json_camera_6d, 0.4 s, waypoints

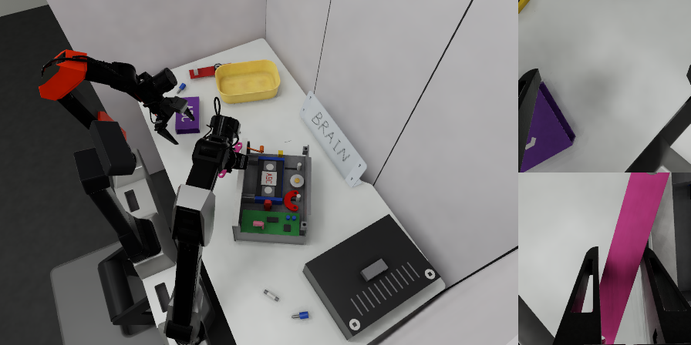R -90 -36 1163, 2 -1 100, 98 20 -2, 25. L -257 -146 1275, 56 61 56, -40 79 -47, 103. Camera 1157, 0 -51 -86
{"right": {"position": [-0.090, -0.036, 1.163], "rotation": [0.195, -0.981, -0.013, 0.981, 0.195, -0.021], "gripper": 0.025}, "left": {"position": [-0.257, -0.146, 1.275], "rotation": [0.730, -0.042, -0.682, -0.396, 0.788, -0.472], "gripper": 0.103}}

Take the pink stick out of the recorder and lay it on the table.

{"right": {"position": [-0.170, -0.004, 1.244], "rotation": [0.530, -0.846, -0.053, 0.819, 0.527, -0.225], "gripper": 0.000}, "left": {"position": [-0.257, -0.146, 1.275], "rotation": [0.731, -0.042, -0.681, -0.395, 0.788, -0.472], "gripper": 0.103}}
